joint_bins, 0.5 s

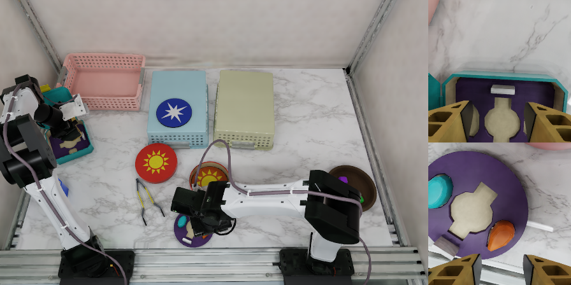R joints 75 99 63 -49 2 59, 92 0 56, 6 8 -99, 25 -97 -6, 36. L joints 26 123 98 -59 21 89, 419 432 69, 23 -31 -92, -89 -44 -8, 42. Camera -170 -2 969, 51 -2 -86, -1 -100 1

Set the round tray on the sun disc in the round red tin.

125 131 132 130 113 16 98 128 128 128 128 128 128 115
